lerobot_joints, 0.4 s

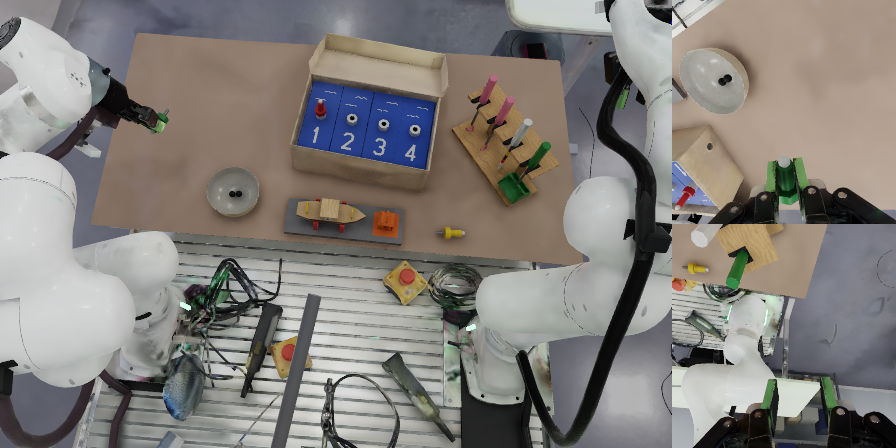R joints 4 -12 -12 -98 -14 60 -25, 345 -523 392, -47 -12 -87, 28 -96 -2, 41. L joints 20 -47 -5 -155 -29 109 -133, 334 397 201, 14 -39 -91, 35 88 -32, 15. Camera -248 -25 1162, 37 1 -93, 8 -100 1
{"right_j1.pos": 3.6, "right_j2.pos": -12.3, "right_j3.pos": -11.8, "right_j4.pos": -98.0, "right_j5.pos": -13.6, "right_j6.pos": 60.1, "right_j7.pos": -25.5, "right_grip.pos": 50, "left_j1.pos": 20.4, "left_j2.pos": -46.5, "left_j3.pos": -4.9, "left_j4.pos": -155.0, "left_j5.pos": -28.6, "left_j6.pos": 108.6, "left_j7.pos": -132.7, "left_grip.pos": 18}

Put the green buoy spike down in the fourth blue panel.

{"right_j1.pos": 3.6, "right_j2.pos": -12.3, "right_j3.pos": -11.8, "right_j4.pos": -98.0, "right_j5.pos": -13.6, "right_j6.pos": 60.1, "right_j7.pos": -25.5, "right_grip.pos": 49, "left_j1.pos": 20.9, "left_j2.pos": -47.8, "left_j3.pos": -3.9, "left_j4.pos": -148.2, "left_j5.pos": -26.6, "left_j6.pos": 100.7, "left_j7.pos": -135.9, "left_grip.pos": 0}
